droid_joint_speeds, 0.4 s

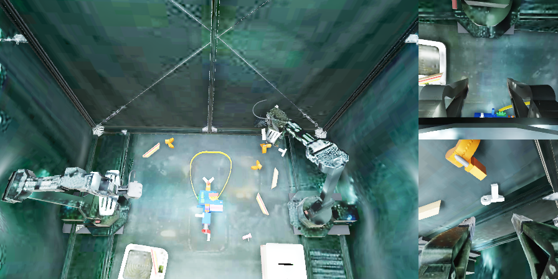R joints -64 18 8 -11 82 -25, 331 -343 100, -17 -33 -93, 83 -56 5, 41. L joints -3 -44 26 1 102 -4, 2 336 276, 1 -9 -100, 100 2 1, 51. Camera -226 20 1231, 44 -2 -90, 1 -100 2

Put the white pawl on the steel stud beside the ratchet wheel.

[-0.18, 0.02, 0.06, 0.12, -0.10, -0.32, 0.22, 0.00, 0.00, 0.00, 0.00, 0.00, 0.00, 0.00]
